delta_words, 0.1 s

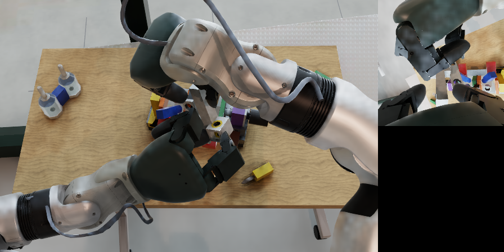R -6 460 278, 38 91 -14, -83 40 39, 37, tips -27 54 125, -25 98 122, -53 37 50. L 21 505 245, 55 44 71, 82 -45 -36, 20, tips 17 67 118, 20 95 116, 49 35 46. Camera 803, -3 89 46, 100 3 0

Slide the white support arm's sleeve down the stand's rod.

R left 3 up 3 near 4 tipnear 1 tipleft 1 open 8t500500500m500500500 L down 2 tipaway 0 close 20t500499500i500501500
